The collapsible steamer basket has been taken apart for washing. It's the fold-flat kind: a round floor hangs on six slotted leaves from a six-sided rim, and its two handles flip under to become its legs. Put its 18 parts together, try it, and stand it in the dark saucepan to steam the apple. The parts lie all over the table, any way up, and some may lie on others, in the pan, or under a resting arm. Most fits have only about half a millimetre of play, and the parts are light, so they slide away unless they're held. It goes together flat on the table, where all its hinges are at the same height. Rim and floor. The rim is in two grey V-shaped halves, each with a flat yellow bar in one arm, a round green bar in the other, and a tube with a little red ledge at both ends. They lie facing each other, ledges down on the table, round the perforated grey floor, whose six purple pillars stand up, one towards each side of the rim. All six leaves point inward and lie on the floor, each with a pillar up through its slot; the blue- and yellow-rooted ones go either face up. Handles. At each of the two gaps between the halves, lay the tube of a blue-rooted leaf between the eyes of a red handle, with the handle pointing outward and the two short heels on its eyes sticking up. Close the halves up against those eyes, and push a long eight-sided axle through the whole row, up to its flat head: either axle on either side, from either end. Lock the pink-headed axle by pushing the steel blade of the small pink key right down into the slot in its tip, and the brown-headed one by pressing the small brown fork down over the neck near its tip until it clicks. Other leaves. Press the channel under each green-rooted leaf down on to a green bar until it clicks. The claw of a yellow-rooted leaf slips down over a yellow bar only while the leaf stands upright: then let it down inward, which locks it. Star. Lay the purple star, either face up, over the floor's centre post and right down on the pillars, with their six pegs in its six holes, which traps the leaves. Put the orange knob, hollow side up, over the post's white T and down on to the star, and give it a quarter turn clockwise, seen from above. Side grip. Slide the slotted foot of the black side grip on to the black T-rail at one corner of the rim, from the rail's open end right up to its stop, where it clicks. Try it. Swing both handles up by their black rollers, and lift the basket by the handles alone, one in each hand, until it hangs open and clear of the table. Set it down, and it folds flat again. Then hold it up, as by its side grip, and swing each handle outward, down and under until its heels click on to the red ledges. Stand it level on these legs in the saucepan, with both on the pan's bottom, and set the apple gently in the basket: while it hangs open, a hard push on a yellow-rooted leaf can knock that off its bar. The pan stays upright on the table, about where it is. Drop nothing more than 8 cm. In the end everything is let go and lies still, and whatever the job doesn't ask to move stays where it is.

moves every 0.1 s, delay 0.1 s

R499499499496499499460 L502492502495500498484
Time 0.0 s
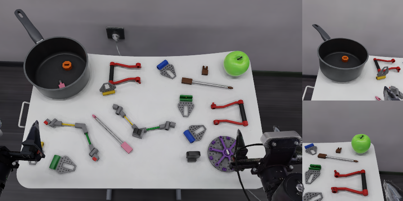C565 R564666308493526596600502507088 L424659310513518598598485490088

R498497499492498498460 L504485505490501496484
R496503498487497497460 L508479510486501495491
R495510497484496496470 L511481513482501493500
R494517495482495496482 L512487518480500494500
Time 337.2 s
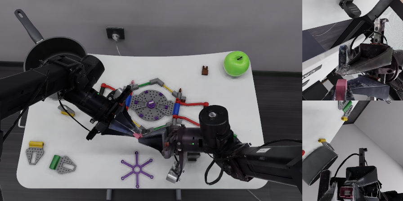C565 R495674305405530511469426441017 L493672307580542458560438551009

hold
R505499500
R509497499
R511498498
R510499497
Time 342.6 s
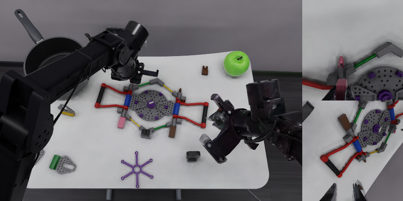C565 R543676317461585534438448559017 L487696361510596528598496479010

R532500488488520491500 L501514506503499501491
R532499486488520491500 L500505505
R530498485489518491500 L501498505503499500491
R527498485491516491500 L501499504
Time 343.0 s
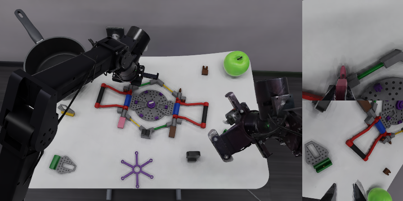C565 R553675313477593529449463578017 L487700362509596528598497479010

R522498487492513493500 L501499504
R514499492495508495500 L501498504
R512500493496507496500 L501498504
R512500493497507496500 L501498504
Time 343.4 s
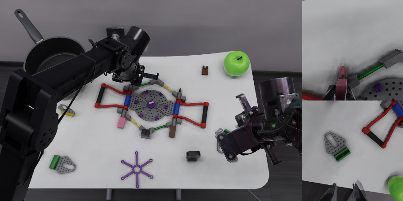C565 R558675310486596525456471585017 L487700362509596528598497479010

R513500493497507495500 L501498504
R511500493497506495500 L501498503
R511500493496506496500 L501498503
R511499493496506496500 L501499503
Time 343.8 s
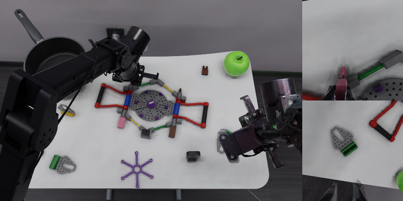C565 R561675308491597523461475589017 L487700362509595529598497480010

R511499493497506496500 L501499503
R509500495498504497500 L501499503
R506500496498503498500 L500499502
R504500497498502498500 L501499502
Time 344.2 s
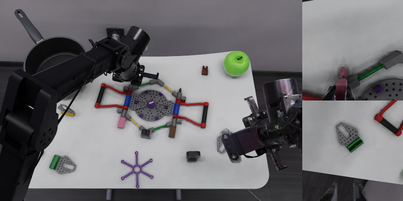C565 R563675307493597522464477591017 L487700362509595529598497480010

R504500497 L501499502
R504499498 L501498503
R504499498 L500498503
R504499498 L500498502
R504499498 L501498502
R504499498 L501498503
R504499498 L501498503
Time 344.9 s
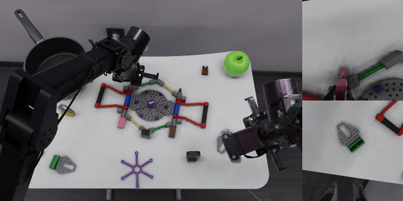C565 R563675307494598521465479591018 L487700362509595529598497480010

R502500498 L501498503
L500499502
L500499502
L501499502
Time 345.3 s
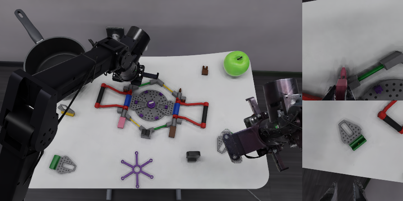C565 R564675307495598520465479591018 L487700362509595529598497480010

hold
hold
hold
hold
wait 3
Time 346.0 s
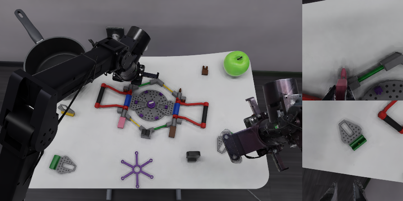C565 R564675307495598520465479591018 L487700363509595530598498480010

hold
L500501500
L500502499501500502491
L500502499
L499502498
L498503498
L498503499
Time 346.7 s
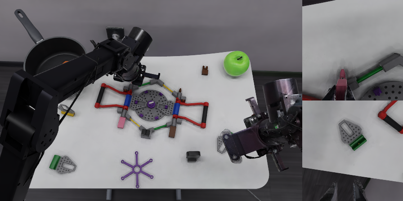C565 R564675306495598520465479591018 L487700362507595531598499479010

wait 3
L498501500
L498501500
L498501499
L498501499
hold
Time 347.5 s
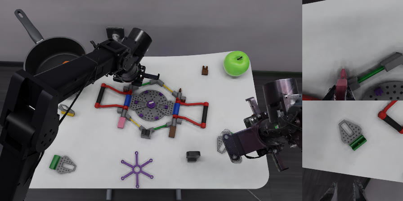C565 R564675306495598520465479591018 L487701362507595531598499479010

hold
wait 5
L501500501499500500491
L502500501
L501502500
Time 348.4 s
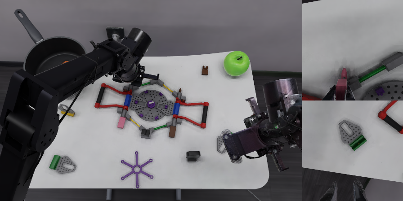C565 R564675306495598520465479591018 L487700363507595531598499480010

L500506498
L500508498
L500508498
L500509497498501501491
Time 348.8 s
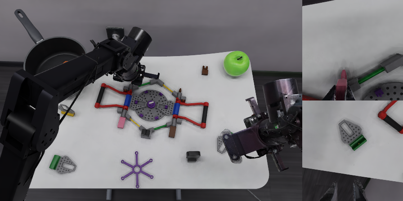C565 R564675306495598520465479591018 L487701363507595531598499480010

L499511496
L499512495497501501491
L499512495
L499511495497500501491
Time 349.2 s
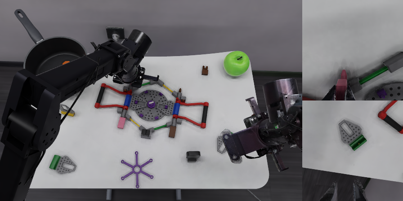C565 R564675306495598520465479591018 L486703362506595530598500480010

L499512494497500501491
L498511494497501501491
L499508495497501501491
L500500500500500500491
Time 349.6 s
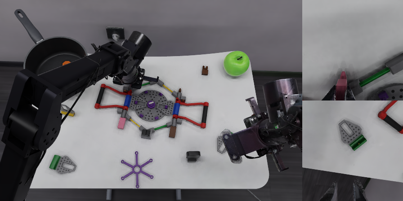C565 R564675306495598520465479591018 L486704362506595529598500480010

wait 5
L500501499500500500514
L500501499500500500511
L500501500500500500507
hold
hold
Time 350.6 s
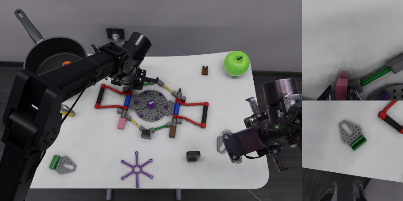C565 R564675306495598520465479591018 L486705362506595529598500480019

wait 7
R488494508503503502540 L500491497
R477488516505506505540 L499483494
R482490514504506505535 L499485494
R479493514504507506517 L496484496
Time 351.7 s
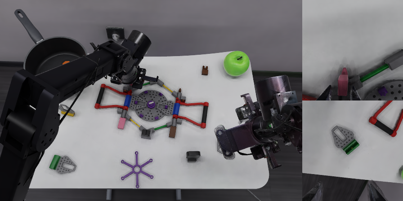C565 R559672310493597524470475592059 L486700361506595530598500479019

R470493514504508508506 L491483496498500501500
R463491518506509510500 L488479497
R474493514504507508500 L491483498
R473493512503507508500 L484484496498500501540
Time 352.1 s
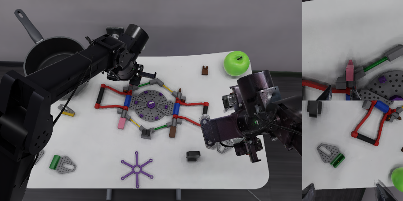C565 R548671314487595529480469593065 L483694361505595529598501481019

R466492511503508510500 L475483493496500502540
R459492512504508512500 L469480491496499502527
R471493509503507509500 L477486493497500501508
R471493507502506509500 L476490491497500501500
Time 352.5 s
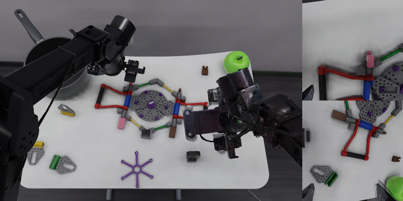C565 R536669316480593532490465593065 L473688360503596527599502483058

R465492506501507511500 L473492487496500501500
R459492506501507513500 L467489486495499502500
R470493505501506510500 L476491491497500501500
R470493502501506510500 L476494488496500501500
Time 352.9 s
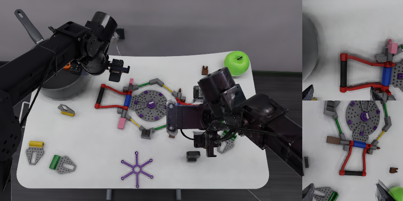C565 R525668316473590534501465594065 L462684356500597523599503485058

R464492500500506511500 L474496483495500501500
R458491500500506513500 L468494481495500501500
R470492502500505510500 L476495487497500501500
R470492499499505511500 L478497485496500500500
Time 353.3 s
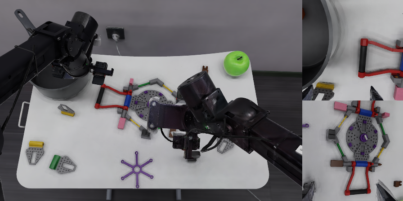C565 R513666315465587534510467594065 L452682351499598519599504486058

R465492495498505512500 L475499480495500500500
R458491493498505514500 L470499477495499500500
R469492496499504511500 L478499484497499500500
R470492495498504511500 L481501482496500500500
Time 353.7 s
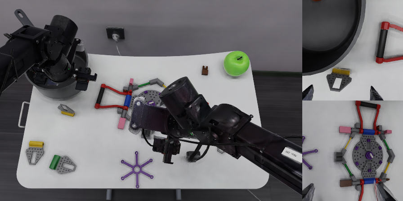C565 R502665311457584534518471594065 L442682345498599515599504489058

R466492491496505512500 L478503477495500500500
R460491488496505513500 L473503473495499500500
R470492492497503510500 L481502481497500500500
R472494491497504511500 L484504480496500499500
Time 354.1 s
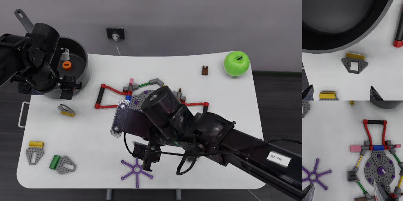C565 R491664306450581531525479594065 L433682337497599511599504490058

R468496488495504512500 L481508475496500499500
R462497483494504513500 L476509469495499499500
R474498489496503509500 L485505480497499499500
R487495497498502506500 L488508480497500498500
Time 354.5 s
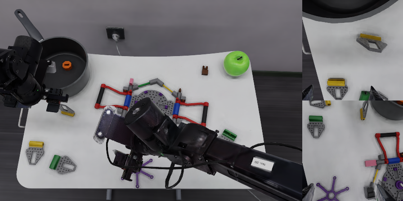C565 R480665300443577528531488594065 L426685328497600506600504492058

R495496502500501503500 L486513474496500498500
R496497502 L484515470495499498500
R496496502 L489510480497499499500
R496496502 L495512485
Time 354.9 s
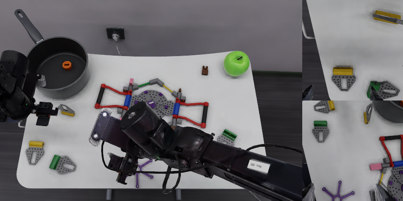C565 R480665301443577529532489594065 L420689319498600502600502494058

R496496502 L497514487499500498500
R496496502 L497514487
R496496502 L498511490
R496496502 L499509491498500498500
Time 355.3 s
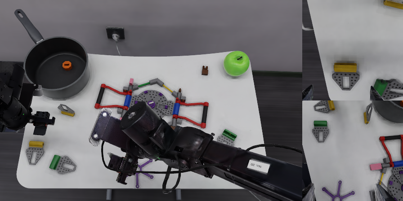C565 R480665301443577529532489594065 L419694315499600501600501494058

R496496502 L499508493
R496496502 L500508493
R497496502 L500508492
R497497501 L500508491
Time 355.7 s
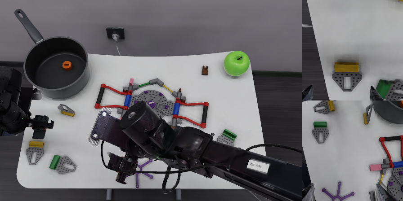C565 R480664301442576529532489594065 L418696313499600501600501495058

R498498500 L500508492
L501505494
L501502497
L502501497
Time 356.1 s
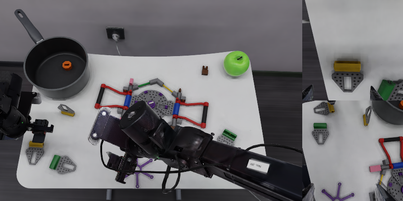C565 R479664301442576529532489594065 L417698312499600501600501495058

L502501497
L502501497
L502501497
L502501497
L502501497
L501501497
L501501497
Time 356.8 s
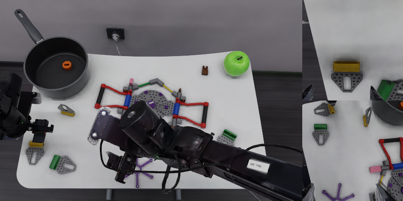C565 R479664301441576529532489594065 L418698312500600500600500495058

L501501498
L501500498
hold
L501500498
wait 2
L501511499
L501519499
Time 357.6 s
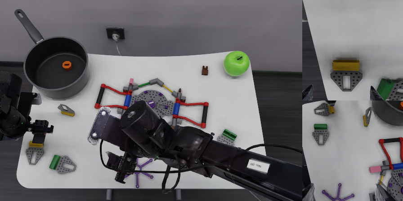C565 R479664301441576529532489594065 L418699311500600500600500495058

L501521501
L500515503
L500512503
L500511502
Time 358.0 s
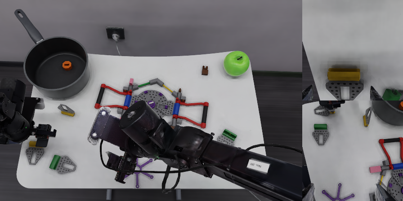C565 R479664301441576529532489594065 L418705311500600500600500495058

L500510501
L501509501
L501508501
L500508501
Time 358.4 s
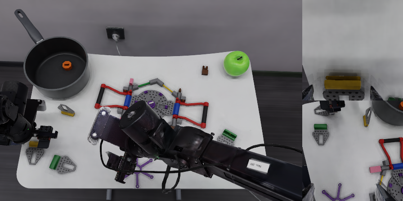C565 R479664301441576529532489594065 L418708311500600500600500495058

L500508501
L500507501
L500504500
L500502500
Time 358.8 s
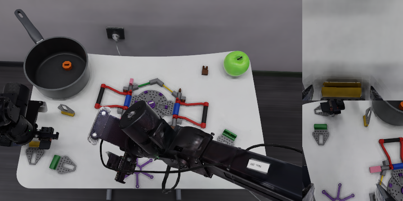C565 R479664301441576529532489594065 L418710311500600500600500495058

hold
hold
L501501501499500500460
L501501500499500500460
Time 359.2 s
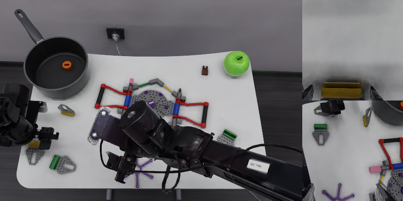C565 R479664301441576529532489594065 L418710311500600500600500495046

L500501500500500500460
L500500500500500500461
L500500500500500500461
L500500500500500500461
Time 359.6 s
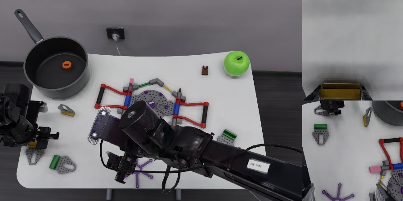C565 R479664301441576529532489594065 L418710311501600499600499494040

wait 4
L500490500
L500480500
L507480499499497496490
L514486498497494492490
L523491495495490488490
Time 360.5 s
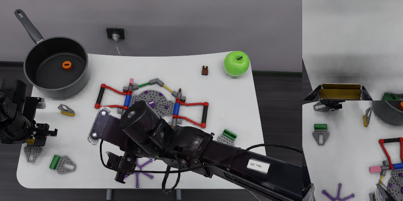C565 R479664301441576529532489594065 L420704311505600499600495497040

L528492496494487487490
L530492495493486486490
L530492495492486485490
L529491494490485486490
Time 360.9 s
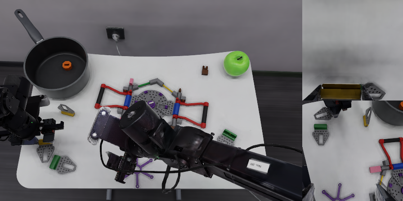C565 R479664301441576529532489594065 L430701310523597494597478514040

L529491494490485486490
L529490494489486487490
L528489494488486487490
L527488494488486487490
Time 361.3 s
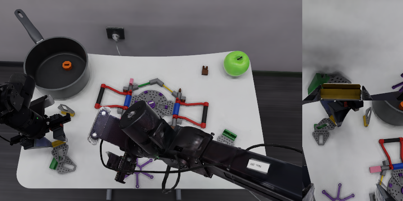C565 R479664301441576529532489594065 L441698309540591488588466533040

L526488494487486487490
L526487494486487488490
L526486495486487488490
L525485495485488488490
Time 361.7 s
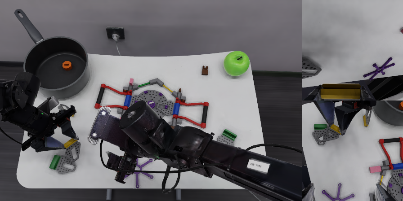C565 R479664301441576529532489594065 L450694308555582483575460552040

L524485495484488488490
L523484495483488489490
L523483495483488489490
L522482496483489489490
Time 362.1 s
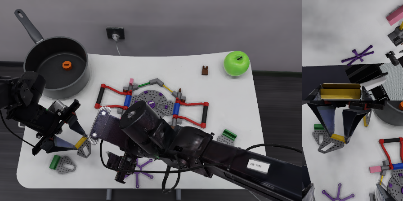C565 R479664301441576529532489594065 L458689307568570479561462569040

L521482496482489489490
L520482497482489490490
L520482497481490490490
L519482498481490490490
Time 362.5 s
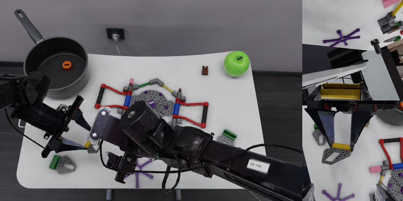C565 R479664301441576529532489594065 L465683306579556475547470583040

L518482498481490490490
L514486499483492492490
L511490500486494494490
L510492500488495495490
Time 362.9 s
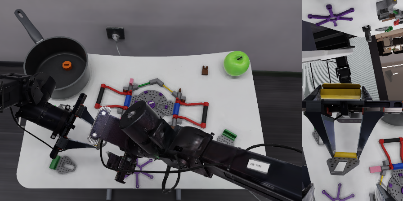C565 R479664301441576529532489594065 L470680306586544474537483592040

L509492500489496494490
L506494500493497496490
L503496499496498497490
L502496499498499498490
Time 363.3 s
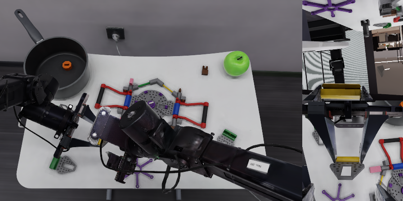C565 R479664301441576529532489594065 L472679306588539473533489594040

L502496500
L502496500
L502496500
L502496500
L501496500
L501497500
